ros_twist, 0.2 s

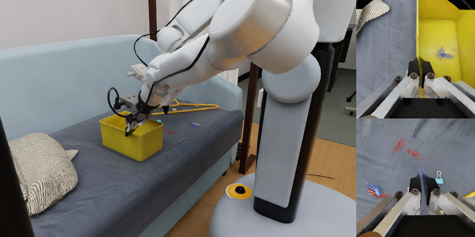R 480 34 64, -1 10 -100, 97 24 2, 6. L 430 307 88, 59 -1 -81, -2 -100 0, 3. Camera -156 846 484, 53 -75 -40, -82 -58 0

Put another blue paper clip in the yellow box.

right_twist: {linear: {x: -0.010, y: 0.110, z: 0.227}, angular: {x: 0.30, y: -0.09, z: -0.38}}
right_gripper: {position: 0.000}
left_twist: {linear: {x: 0.000, y: 0.000, z: 0.000}, angular: {x: 0.00, y: 0.00, z: 0.00}}
left_gripper: {position: 0.000}
